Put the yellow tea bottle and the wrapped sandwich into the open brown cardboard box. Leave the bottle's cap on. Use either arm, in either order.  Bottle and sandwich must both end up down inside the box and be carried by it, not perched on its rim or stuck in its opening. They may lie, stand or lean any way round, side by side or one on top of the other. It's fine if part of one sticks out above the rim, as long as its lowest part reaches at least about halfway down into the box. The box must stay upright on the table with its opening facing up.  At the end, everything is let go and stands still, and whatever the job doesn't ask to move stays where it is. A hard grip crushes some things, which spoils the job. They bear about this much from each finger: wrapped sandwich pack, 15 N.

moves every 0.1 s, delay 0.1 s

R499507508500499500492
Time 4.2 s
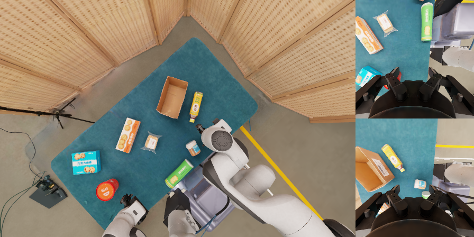C588 R535724238500600499567499426085e614640150 L445726151503600498567497426085e523640064

R499514516500499500492
R497528533500494500495
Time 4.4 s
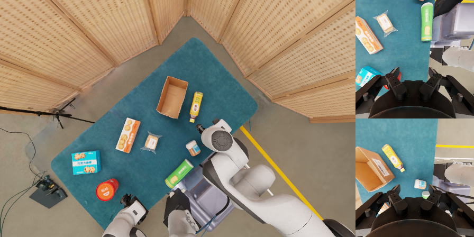C588 R535724238499600500567500426079e614639150 L445726151503600498567497426085e523640064

R498542548499490499500
R498554561499482498500
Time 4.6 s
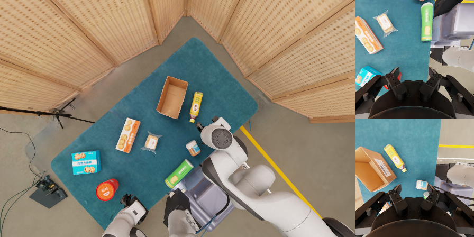C588 R534726242498600501568502427077e612638153 L445726151503600498567497426085e523640064

R498562568499477497500
R496564572499472496500
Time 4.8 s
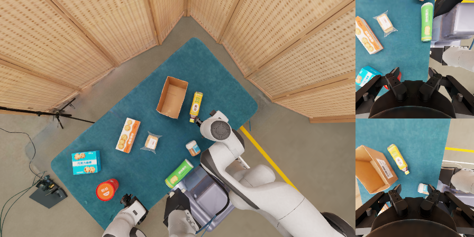C588 R534734250497600501574503433077e607635160 L445726151503600498567497426085e523640064

R494564574499469496500
R492564574499469496500
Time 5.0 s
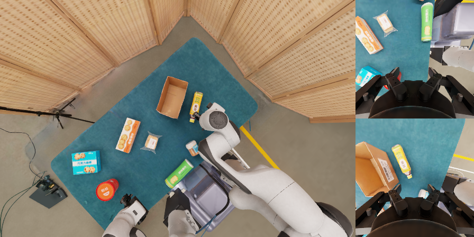C588 R534742259497600501583503444077e600633170 L445726151503600498567497426085e523640064

R491566573499470496500
R489565565499477497500
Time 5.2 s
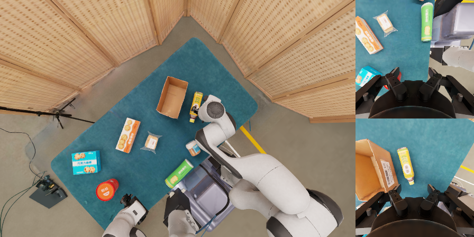C588 R534751269498600501590502457077e592632181 L445726151503600498567497426085e523640064

R488565557499482498500
R489555542499489499500
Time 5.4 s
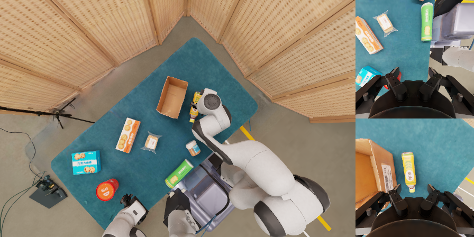C588 R534759278500600501595501468077e583634191 L445726151503600498567497426085e523640064

R491545529499494499500
R493528518499497500500
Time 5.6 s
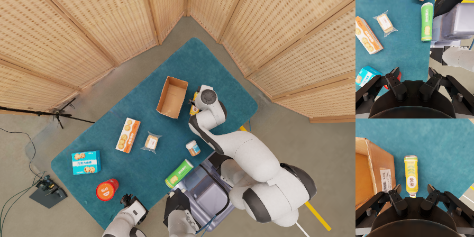C588 R533767284501600501596500473077e576636198 L445726151503600498567497426085e523640064

R495515512
R496506508
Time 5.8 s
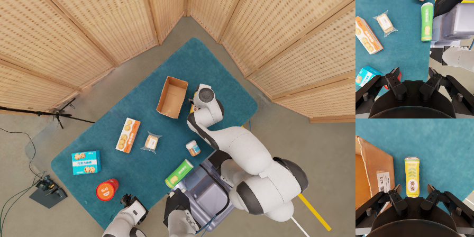C588 R532772286501600501597499474077e573638202 L445726151503600498567497426085e523640064

R497503506
R498503504
